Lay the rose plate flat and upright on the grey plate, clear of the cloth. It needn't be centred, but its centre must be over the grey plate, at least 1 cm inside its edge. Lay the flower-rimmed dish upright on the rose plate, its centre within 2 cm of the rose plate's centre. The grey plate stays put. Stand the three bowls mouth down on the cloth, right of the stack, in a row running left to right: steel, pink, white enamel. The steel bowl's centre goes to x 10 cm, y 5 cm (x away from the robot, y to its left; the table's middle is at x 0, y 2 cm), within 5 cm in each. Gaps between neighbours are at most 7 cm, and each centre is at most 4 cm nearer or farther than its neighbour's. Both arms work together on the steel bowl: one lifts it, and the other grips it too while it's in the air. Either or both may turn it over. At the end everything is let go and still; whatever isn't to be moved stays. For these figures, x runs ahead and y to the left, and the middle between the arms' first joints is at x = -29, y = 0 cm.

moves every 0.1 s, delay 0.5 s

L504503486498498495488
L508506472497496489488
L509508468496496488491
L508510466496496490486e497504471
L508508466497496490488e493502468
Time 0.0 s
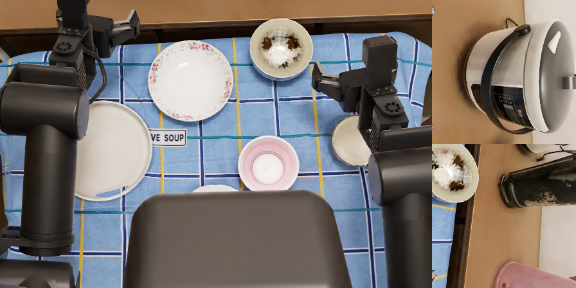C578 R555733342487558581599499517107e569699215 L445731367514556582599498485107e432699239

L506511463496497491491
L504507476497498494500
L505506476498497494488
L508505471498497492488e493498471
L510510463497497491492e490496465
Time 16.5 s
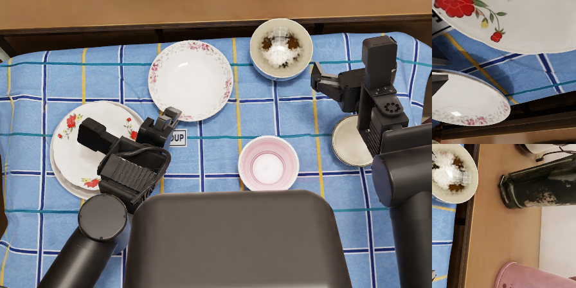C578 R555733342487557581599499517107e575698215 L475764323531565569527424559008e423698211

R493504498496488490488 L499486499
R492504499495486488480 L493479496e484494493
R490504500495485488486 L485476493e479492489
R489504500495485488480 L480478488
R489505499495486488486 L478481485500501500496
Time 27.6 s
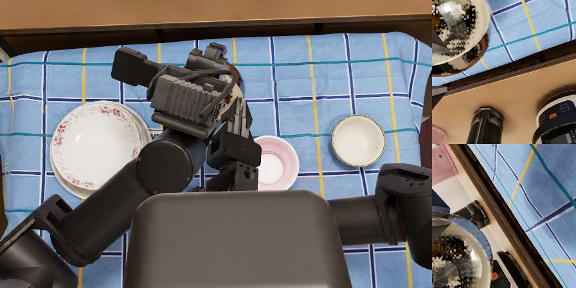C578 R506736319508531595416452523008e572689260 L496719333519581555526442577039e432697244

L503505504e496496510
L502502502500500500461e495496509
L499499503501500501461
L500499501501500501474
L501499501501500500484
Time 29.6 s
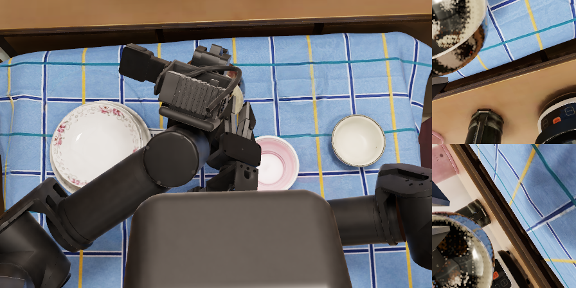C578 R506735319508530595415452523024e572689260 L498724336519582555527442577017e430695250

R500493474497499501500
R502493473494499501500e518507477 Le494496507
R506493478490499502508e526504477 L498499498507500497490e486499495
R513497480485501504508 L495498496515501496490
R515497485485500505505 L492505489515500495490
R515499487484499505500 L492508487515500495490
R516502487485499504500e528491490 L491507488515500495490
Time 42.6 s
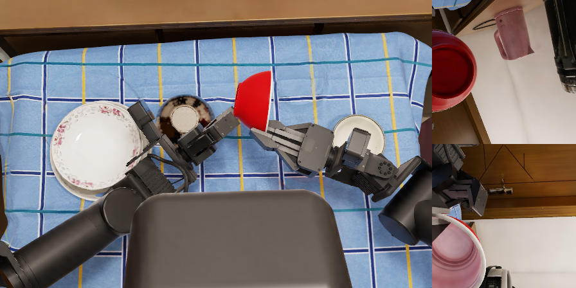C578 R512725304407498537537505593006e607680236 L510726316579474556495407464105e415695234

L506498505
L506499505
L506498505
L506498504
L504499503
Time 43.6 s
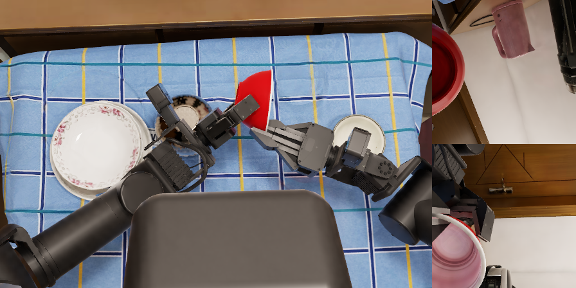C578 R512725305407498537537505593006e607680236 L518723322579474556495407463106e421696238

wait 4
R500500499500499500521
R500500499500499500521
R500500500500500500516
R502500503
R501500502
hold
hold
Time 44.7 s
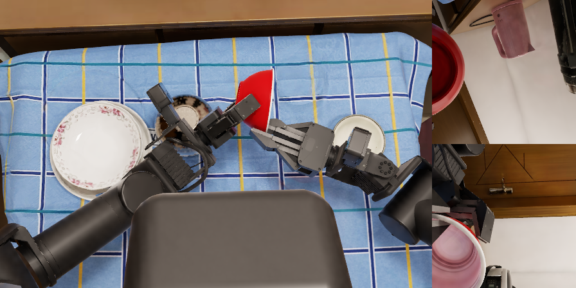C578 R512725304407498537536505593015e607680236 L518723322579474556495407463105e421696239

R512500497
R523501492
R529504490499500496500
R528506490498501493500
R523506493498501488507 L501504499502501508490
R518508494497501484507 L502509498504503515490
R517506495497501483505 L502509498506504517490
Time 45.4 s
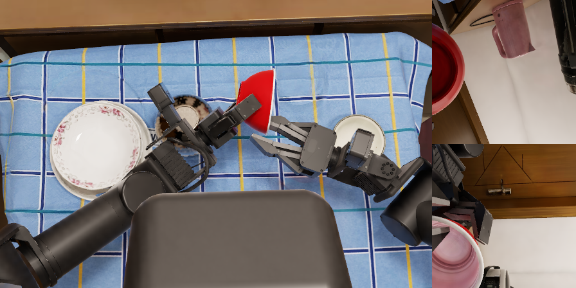C578 R515724303407497537537505593025e608678236 L519723322579474556495407463105e421696239

R517507495497501483500 L502510499506503518490
R517508495498501483500 L502510499505503518490
R517507496498501483500 L502510498505504517490
R518508496497501483500 L502510497505504517490
R518508496497501483500 L502511497505504517490
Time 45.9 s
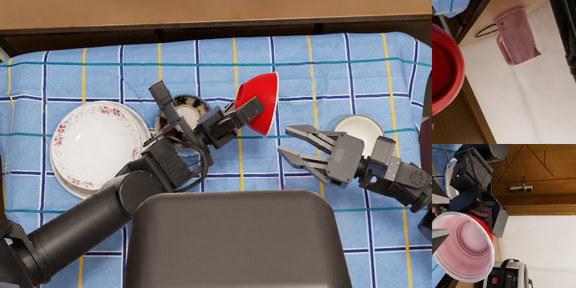C578 R526728300409517539539502592031e618667233 L519726322583483553507409460105e418695240

R517508496497502483500 L502512497505504517490
R517508497498502483500 L502512498505504518490
R516507497498501483500 L502512498506504517490
R517507498497501483500 L502512498506504517490e498496507
R516507499498501483500 L501514498505504518490
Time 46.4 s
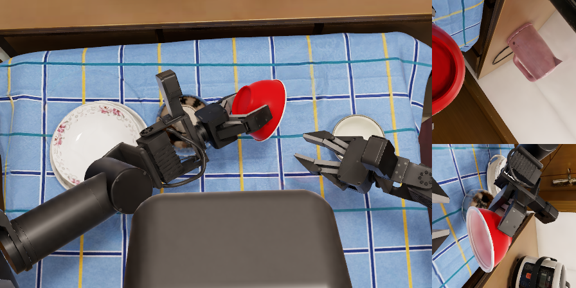C578 R535733297420546539541495591032e626653232 L520733321588507547533420450105e413692244

R516507500498501483500 L501512499505504517490
R515507499498501483500 L501512500505504517490
R514506500498501484500 L501513498505504517490
R511506499498501484500 L502513498505504517490
R511506500498502484500 L503513498505504517490
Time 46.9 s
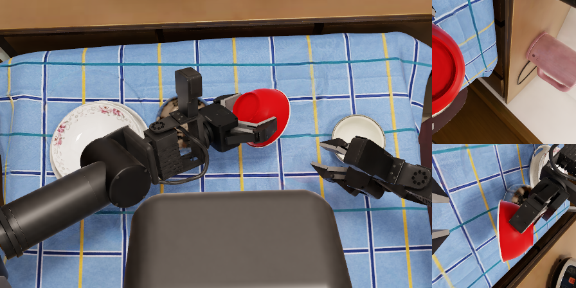C578 R544739295441572537541488590032e628645232 L521741319584532543553441440105e410689249

R509505500498501484500 L503513499505505517490
R510505501498501484500 L502513499505505517490
R508505501498501485500e485529512 L502513500506504517490e513500510
R507504501498501486500e483529512 L503512499505504515490e514502508
R501503499498501492500 L504507498502502509490
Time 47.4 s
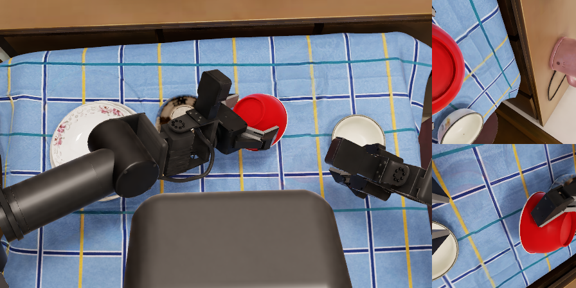C578 R554745293468589533539480590032e627647235 L520749319573554543565466432105e411686255

R500502500499500495500 L502506500502501505490
R503501501499501494500 L500508499501501503490
R503502500499501494500 L500509498500501503490
R501501501500500495500 L501508499501501503490
R503501501500500495500 L501507500501501503490
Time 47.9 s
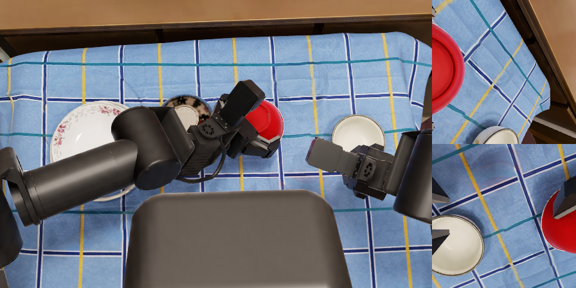C578 R560748292495596529534475590032e621659241 L520757319557569544566493425105e417685261

R503502501499501495500e493504510 L501508499501500503490
R502502501499501497500e495501510 L501505500
R501499504 L501503498
L500501498
L501501499
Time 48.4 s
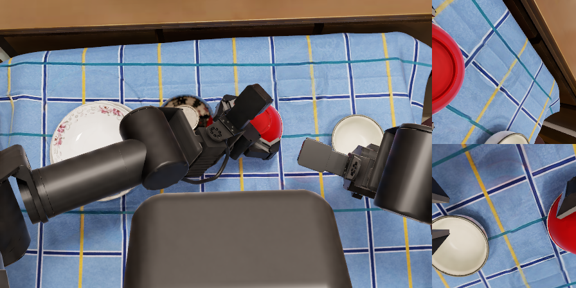C578 R561749292505596527533473591032e617664245 L519760319554572545565498424105e419686262

hold
hold
hold
hold
hold
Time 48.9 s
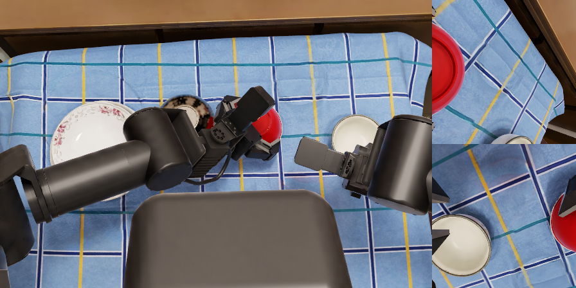C578 R562749292509596526532473591032e615665248 L520762319552572545565500424105e420686262

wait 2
R502512503 L500504500
R503524506 L501507500
R504526505 L501508499
R502521504 L501507499
R501516503 L500505500
R500512503 L500504500
R500509502e498498508 L500503500
R500507502e498497508 L500503500
R501503503501500499469 L500502500500501500514
R501501502501500499469
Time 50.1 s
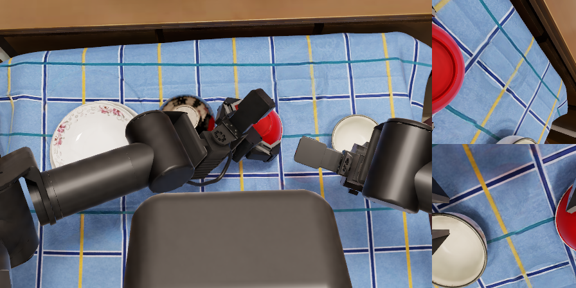C578 R563759295509596526532472591032e614666249 L520765319552572545565500424105e422687261

R499500500500500500481
R499500500499500501495
R499500500500500501495
R500500500500500500495
R499491500500499502495 L494491495
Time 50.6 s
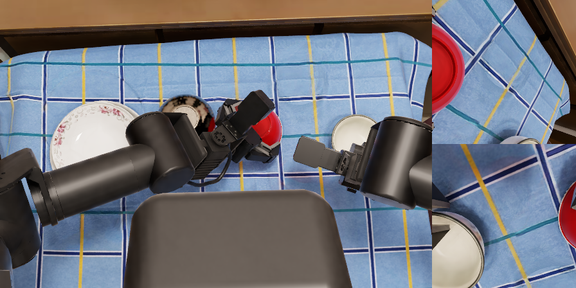C578 R564763296510596526532472590013e613666251 L520767318552572545565500424105e422687261

R495481501501499505495 L488483490
R491479503504498511495 L486478489498499495500
R487482504505498515495 L486476491497497491500
R489485501504498515495 L488478494496496487500
R486486500503497516495 L492479496496496483500
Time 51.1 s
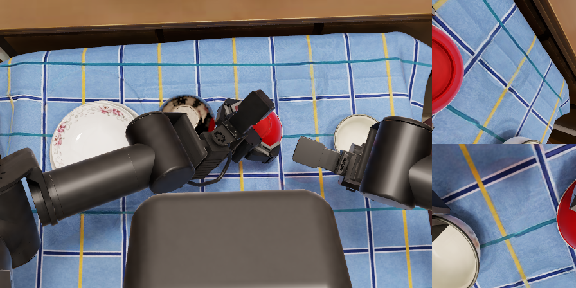C578 R563762295509596526532473591006e614665250 L520766318553572545565500424105e421687261

R485486500504497516495 L492482497495496482500
R484486501504498516495 L492484496495496483500
R482487499503498516495 L492485498495496483500
R482487501504498516495 L493485497495496482500
R481488502504497516495 L492487498495495483500e494505478
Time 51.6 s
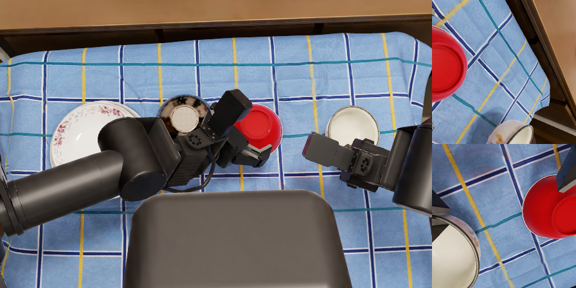C578 R556753298485593533535474590006e621656245 L515754314562565544566486426105e410685256

R481488501503497516495 L493490498494495483500e497506478
R480488501503498516495 L493490498494495482500
R479489502504498515495 L493491498495496483500
R478490502504497516495 L493492499495496483500
R476489501504497517495 L494492500494496483500
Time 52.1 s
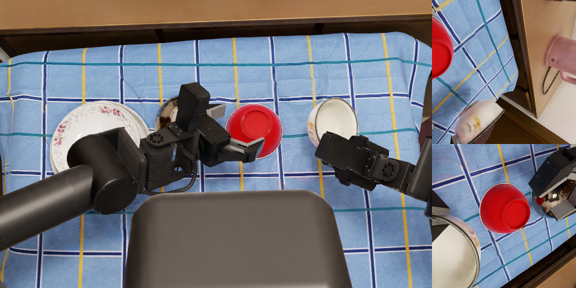C578 R546745299456581540538477589006e626649238 L513744313578545543561458433105e403685248

R477491501503497516495 L495492499494496483500
R477491501503497516495 L495491500495495483500
R477490503504497516495 L495493499495495483500
R477491502504497516495 L496493499495496482500
R478492502504497517495 L496493500495496482500
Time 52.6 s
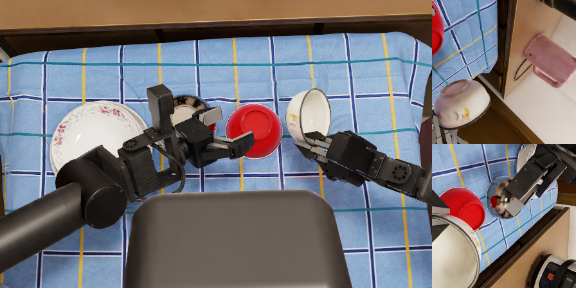C578 R534737302433560543541481589006e625651237 L510738313587522545547434442105e402688240

R481493502503498516495 L497494500495496484500
R488496501502499509495 L498497500496497490500
R490496501502499508495 L498497500497498491500
R489494502503498510495 L497495501497497489500
R489496501502498510495e485520497 L498497500497497490500e511506490
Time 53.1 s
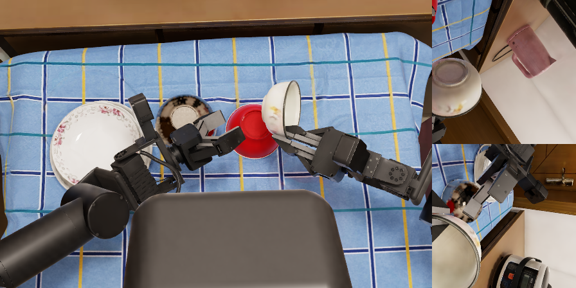C578 R522731304416534543541486590006e621661238 L508732312587498550526416452105e406691234

R493497501502499507495e489515496 L499498500498498494500
R494497501502500506495 L498498500498498494500
R493497501502499507495 L498497500498498492500
R492496501502498508495 L499498500497498492500
R493496501502499508495 L499498500497499492500
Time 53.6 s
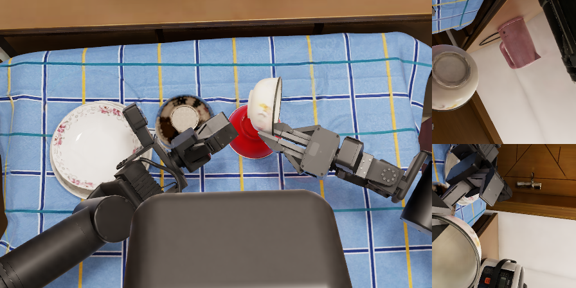C578 R516729304410515541540489591006e614671240 L507729312582484554509410458105e410694231

R495497501501499506495 L498498500498499494500
R497499500 L499499500499499497500
hold
hold
hold
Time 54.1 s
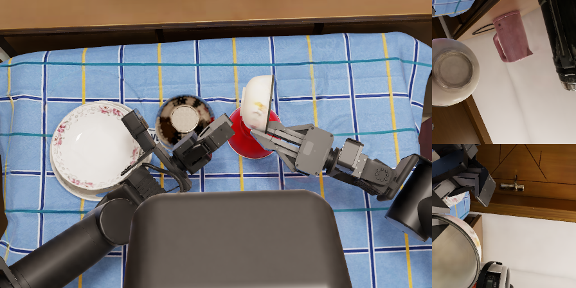C578 R513727305408502540540491591006e608678239 L507728312578475557499408462105e413696228

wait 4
L508497507
L515495512
L515493512
L513495509
L512497507
L511496506
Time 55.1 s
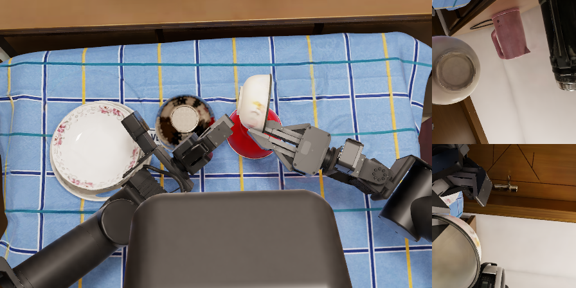C578 R511727305408498539539492592006e605680240 L507727312576473558495407463105e414696228

L509497505
L506498504
L506498503
L506498503
L507498504
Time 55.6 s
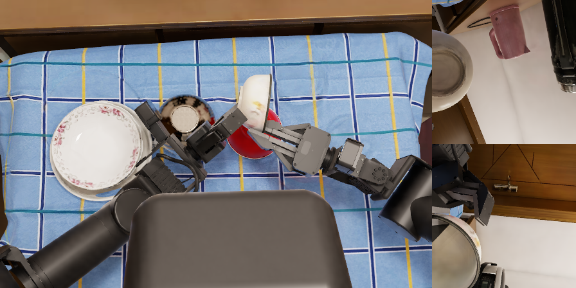C578 R511726305408498539539492592006e605680240 L513725318576473559495407463105e419697231

L507498504
L505499502500501501478
L503500500500501501478
L501500499500500500484
L501500499500500500485
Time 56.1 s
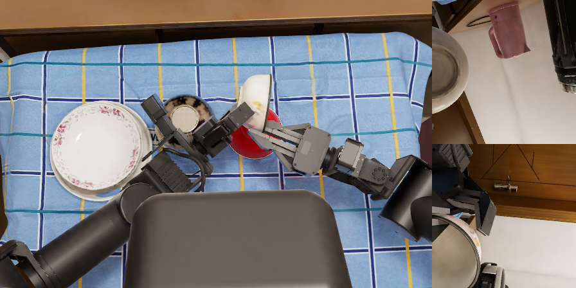C578 R511726305408498539539492592006e605680240 L515724320576472559495407463105e421698233

L501500499500500500485
L501500499500500500485
hold
hold
hold
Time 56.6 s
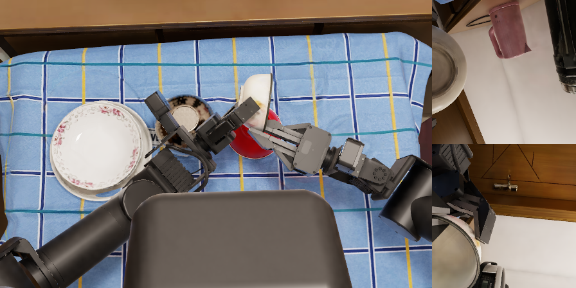C578 R512727305408498540540492591006e605680240 L517724321576473559495407463100e422698234

hold
R500500500500500500520
R500500500500500500520
R500500500500500500515
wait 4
R506500498
R512501495
R517502494
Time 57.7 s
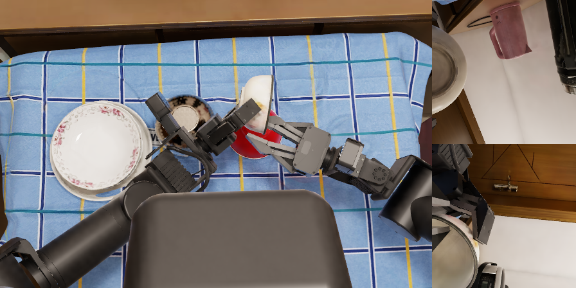C578 R512727305408498539540492592024e606680240 L517724320576473559495407464100e422698234

R519503493
R522503493499501498500 L505500500503502507490
R525503494499502498500 L510501499506504515490
R528499496497503496500 L511501499507505517490
R530499498495504495500 L512502498507505517490
R532496500495504494500 L514505498507505517490
R531497500495504494500 L515506497506505516490
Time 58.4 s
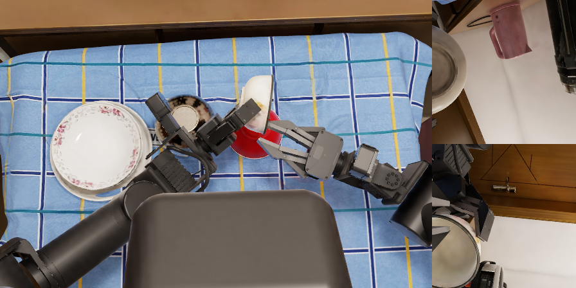C578 R518726303408497539539492592024e609677238 L518724320577474558497407463100e422698234

R531495501496504494500 L515509497506505516490
R530496502496504494500 L516510497507505517490
R531496503495504495500 L517512498507505517490
R531495503495504495500 L517512498507505516490
R530495502495504494500 L518513498507505517490
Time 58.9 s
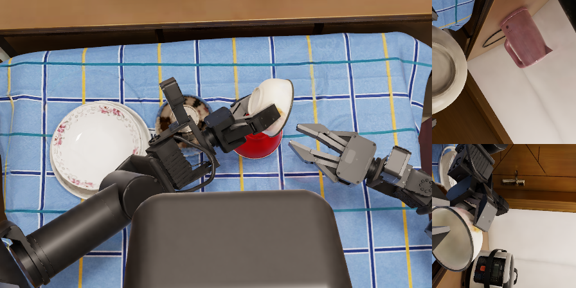C578 R532725302411507545544494590024e617668234 L524727319587493549521415451100e418695240

R530495502495504494500 L518514498506505517490
R531495503495504494500 L519514499506505516490
R531495503495504493500 L519515498507505516490e513499513
R529495503495504493500 L518517498507505517490e515499512
R527494504495505493500 L517517499506504516490
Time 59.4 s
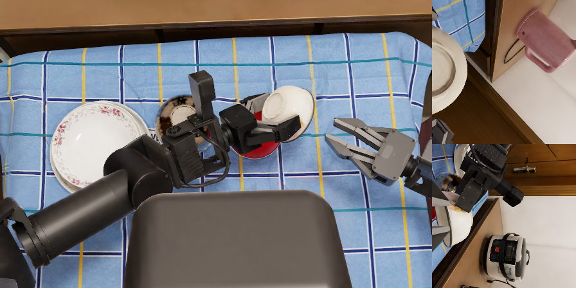C578 R547722303415518550550498586024e625655232 L532734318589515542540432439100e419693246

R516496502497503495500 L516516499507505516490
R506498501 L516517498507505517490
L515517499507505517490
L515517499506505516490
L513516500506505515490
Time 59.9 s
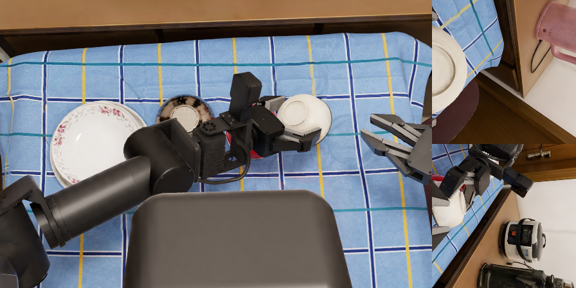C578 R562720304422532554557500582024e630641229 L541743316585538538553454428100e425692254

L510513500506504514490
L507510501505503510490
L505508500503502506490
L502509500501501504490
L501509500501501503490
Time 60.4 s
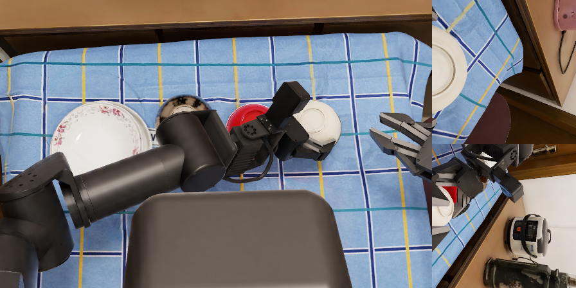C578 R564719304424535554558500581024e630637229 L548753315573557537556480420099e434690261

L501508501502501503490
L501508500501501503490
L502508500501501503490
L501506500
L501503499
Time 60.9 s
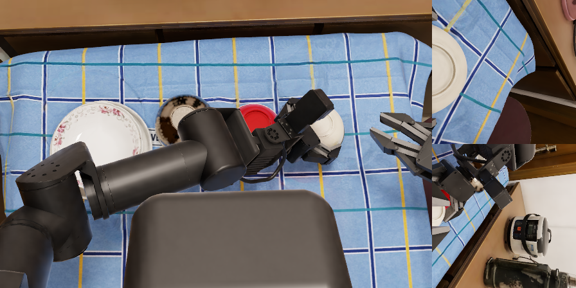C578 R564719304424535554558500581024e630637229 L550758315567565537555492417099e441688264

hold
hold
hold
L500506500
L500510500
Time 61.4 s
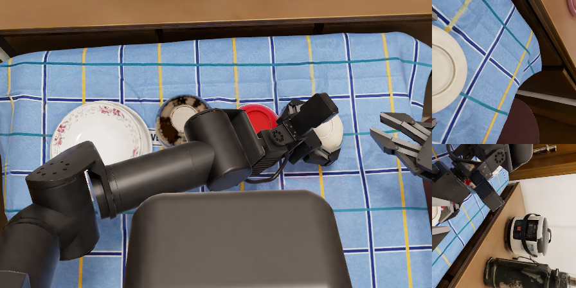C578 R564719304424535554558500581024e630637229 L551761315564567538554495416099e444688264

L500511499
L500509498
L500506499
L500505499
L501503499500500500514
L501502499500500500508
L500501499500500500506
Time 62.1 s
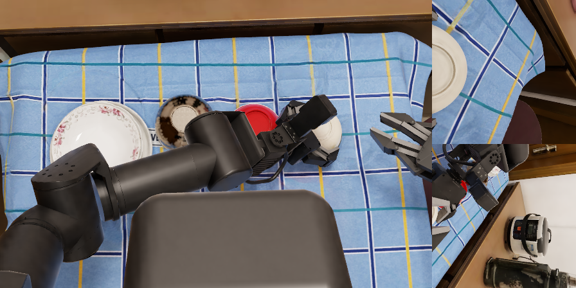C578 R564719304424535554558500581024e630637229 L551764315564567538554496416099e445689264

hold
hold
hold
hold
L491492495
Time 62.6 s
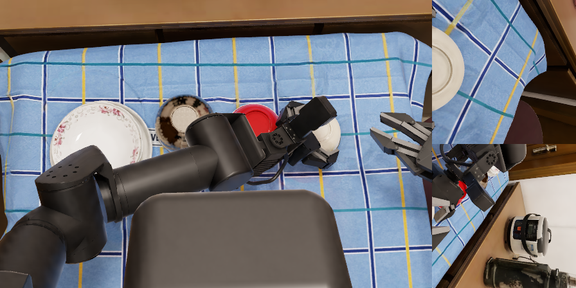C578 R564719304424535554558500581024e630637229 L551766315564566538554496416104e446689263

L484484491
L474474488500499500500
L469467488501497500500
L462465487501497500500
L458466485501497500500
L460473489501496500500
L466480490500497500500
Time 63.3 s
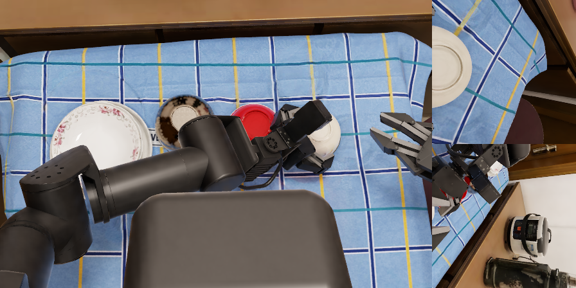C578 R564719304424535554558500581024e630637229 L547762312564567538554496416106e439689263

L468483490500498500500
L479488495
L479490494501498500500
L473487491501497500500
L467486490500497500500
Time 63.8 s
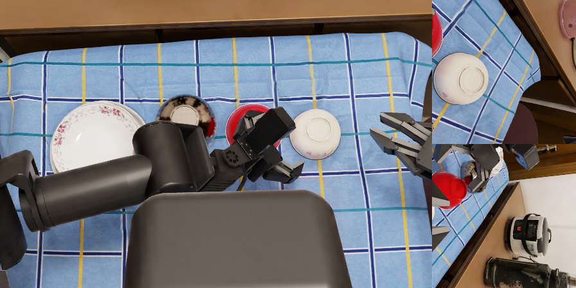C578 R564719304424535554558500581024e630637229 L528746305561567542559497419106e416686259

L478491495
L478491495501498500500
L472488492501497500500e477490482
L468488491501497501500e475487480
L478492493
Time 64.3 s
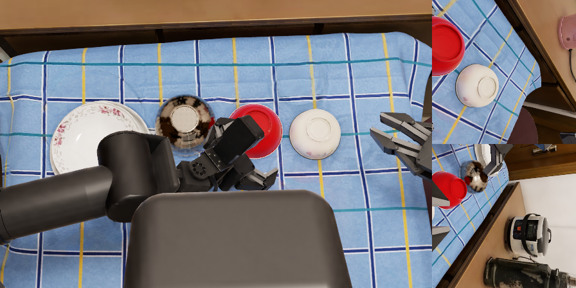C578 R564719304424535554558500581024e630637229 L515740301560566545561498421106e403682254

L482493495500498500500
L483492496500497500500
L483493496
L487493497501499500500
L490494498
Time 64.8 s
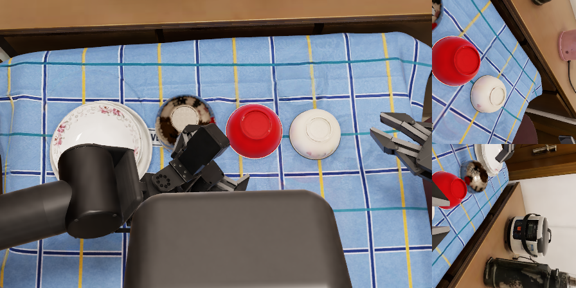C578 R564719304424535554558500581024e630637229 L502735297558566548564499423106e392676248

L492496498500499500500
L493496499
L493496499500498500500
L493496499
L494496498
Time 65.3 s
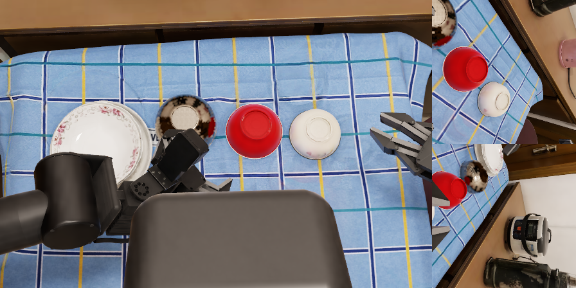C578 R564719304424535554558500581024e630637229 L495732295556566550566500425106e386671244

L496497499
L499498500
hold
L500498501
L500498501
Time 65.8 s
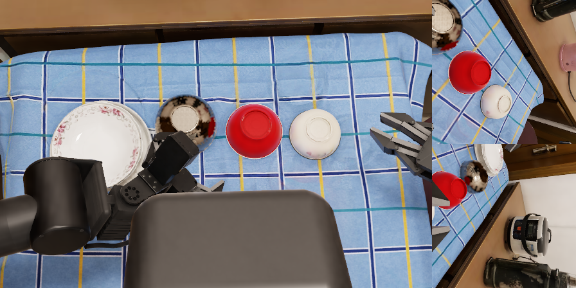C578 R564719304424535554558500581024e630637229 L491730294555566551568500427106e383669242

hold
hold
hold
hold
hold
hold
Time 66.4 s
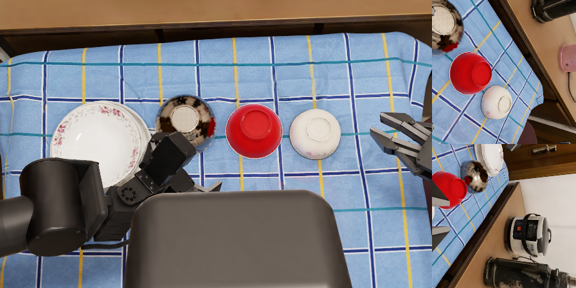C578 R564719304424535554558500581024e630637229 L490730294555566551568500427106e382668241

hold
hold
hold
hold
hold
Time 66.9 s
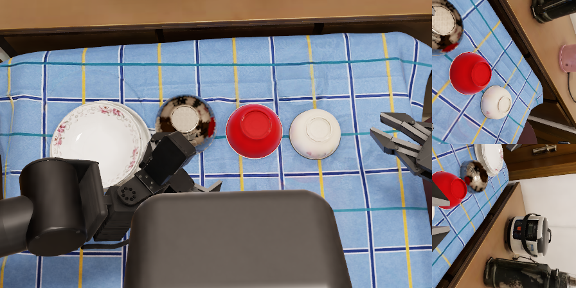C578 R564719304424535554558500581024e630637229 L490730294555566551568500427106e382668241

hold
hold
hold
hold
hold
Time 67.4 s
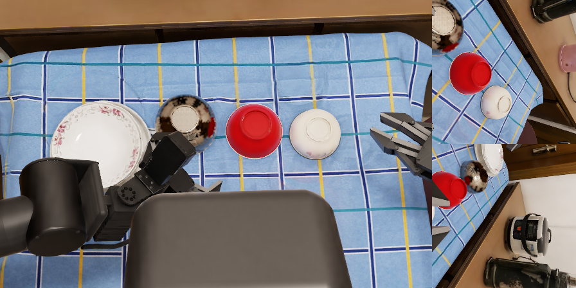C578 R564719304424535554558500581024e630637229 L490730294555566551568500427106e382668241

done
